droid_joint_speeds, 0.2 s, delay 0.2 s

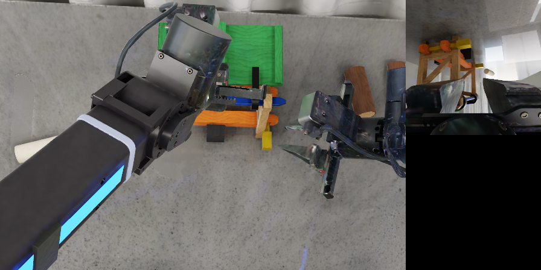R joints -1 130 73 -14 -56 -66, 430 -120 109, 20 81 -55, -96 26 3, 31. L joints -29 121 89 -21 -5 -20, 478 -1 201, 57 -23 -79, 18 97 -16, 0. Camera 163 2 834, 35 1 -94, 2 -100 0

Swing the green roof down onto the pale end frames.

[0.01, -0.38, -0.49, 0.32, 0.29, 0.39, 0.62, -0.09, 0.09, 0.08, 0.01, -0.13, -0.02, 1.00]
